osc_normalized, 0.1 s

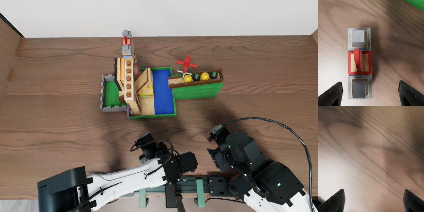R 143 -160 145, 43 26 -87, 55 -84 2, 57. L 134 76 89, 42 25 -87, 55 -83 3, 57. Camera 60 37 806, 34 2 -94, 0 -100 -2

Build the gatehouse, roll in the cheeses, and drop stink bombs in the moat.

[0.000, 0.000, 0.000, 0.000, 0.000, 0.000, -0.25, 0.000, 0.000, 0.000, 0.005, 0.000, 0.000, -0.26]
